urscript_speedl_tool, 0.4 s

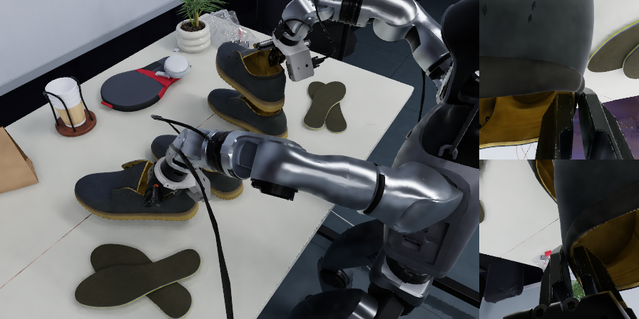R 80 466 756, -21 88 43, -88 3 -48, 7. L -173 569 434, -56 82 -2, 8 3 -100, 6. Camera 662, 0 72 69, 100 0 0

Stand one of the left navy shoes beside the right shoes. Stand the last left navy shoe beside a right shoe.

speedl(in_tool([0.028, 0.109, -0.012, -0.23, -0.04, -0.40]), a=5) # right
rq_move(255) # right
speedl(in_tool([0.007, -0.006, -0.001, 0.15, 0.01, 0.27]), a=5) # left
rq_move(255) # left
